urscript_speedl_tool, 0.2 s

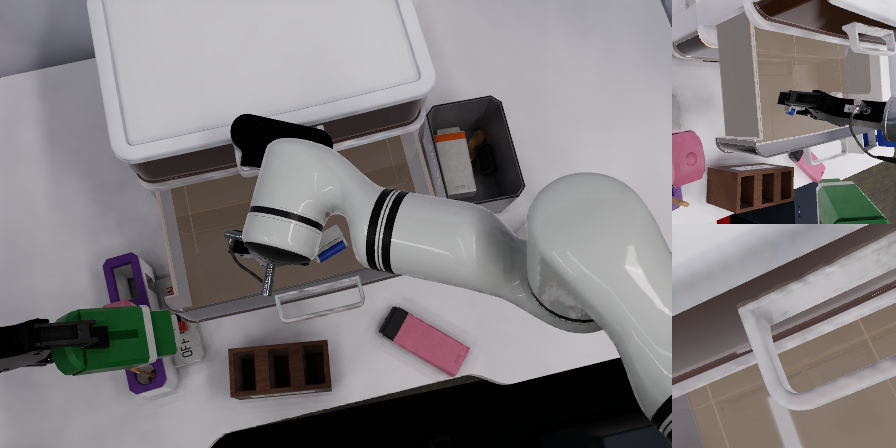R -80 833 204, -13 98 14, 98 15 -13, 45. L -225 642 75, 69 71 14, 69 -71 14, 33. Camera 978, 0 96 28, 100 0 0

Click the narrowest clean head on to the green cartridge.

speedl(in_tool([0.008, -0.011, -0.060, 0.00, 0.00, 0.00]), a=5) # right
rq_move(255) # right
speedl(in_tool([0.000, 0.000, 0.000, 0.00, 0.00, 0.00]), a=5) # left
rq_move(255) # left
